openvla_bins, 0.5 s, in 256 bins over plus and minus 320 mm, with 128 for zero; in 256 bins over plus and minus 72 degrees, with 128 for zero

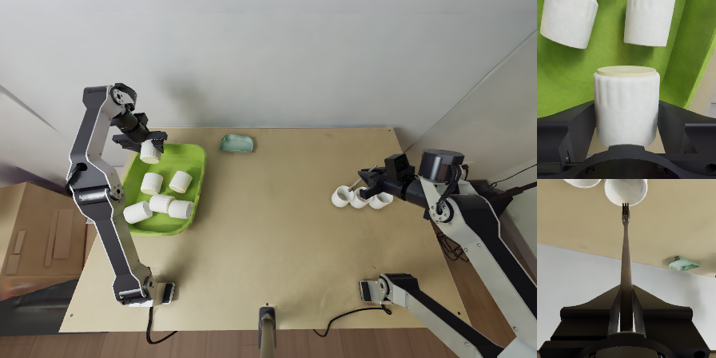R 276 -18 560, -36 -30 88, -89 40 -22, 10. L -426 -102 708, -2 44 90, -99 8 -6, 60. Camera 702, 1 -46 -89

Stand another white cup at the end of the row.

128 128 128 128 128 128 0 149 128 117 140 132 138 55
